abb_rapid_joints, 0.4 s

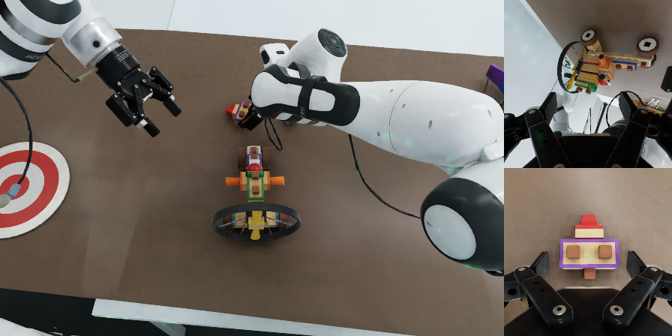R joints 25 40 11 -88 28 150 -64, 624 93 28, 11 52 -85, 98 -21 0, 86. L joints -18 3 13 -113 -44 82 -74, 436 224 220, -45 -68 -58, 89 -28 -36, 80. Camera -7 8 859, 49 6 -87, 10 -99 -1
T_ROB_R: MoveAbsJ [25.2,40.4,11.0,-87.7,27.6,149.9,-64.5], vmax, fine, tool0;
T_ROB_R: g_MoveTo 86.5;
T_ROB_L: MoveAbsJ [-18.2,3.5,13.0,-113.5,-43.8,82.1,-74.4], vmax, fine, tool0;
T_ROB_L: g_MoveTo 80.3;

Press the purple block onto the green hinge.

T_ROB_R: MoveAbsJ [25.8,42.0,11.0,-86.4,27.2,150.7,-64.2], vmax, fine, tool0;
T_ROB_R: g_MoveTo 86.7;
T_ROB_L: g_MoveTo 80.0;
